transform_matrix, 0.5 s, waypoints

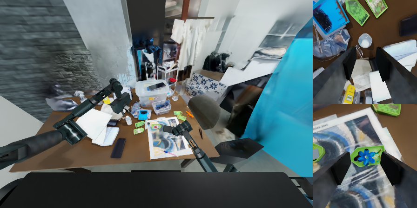R 480 -145 52, 52 -15 -84, -24 -97 2, 53. L 573 256 160, 0 1 -100, -90 44 1, 33. Base. Camera 108 2 721, 71 0 -70, 0 -100 0
right matrix: 0.818 -0.239 0.523 0.480 -0.189 -0.971 -0.148 -0.145 0.543 0.022 -0.839 0.052; gripper: 0.053
left matrix: -0.441 -0.897 -0.003 0.573 -0.897 0.441 0.006 0.256 -0.004 0.005 -1.000 0.160; gripper: 0.033
base: 0.000 0.000 0.000

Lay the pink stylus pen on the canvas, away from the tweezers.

right matrix: 0.861 0.372 0.345 0.408 0.391 -0.920 0.018 -0.127 0.325 0.119 -0.938 0.058; gripper: 0.041
left matrix: -0.441 -0.898 -0.004 0.573 -0.898 0.441 0.007 0.257 -0.005 0.006 -1.000 0.160; gripper: 0.032
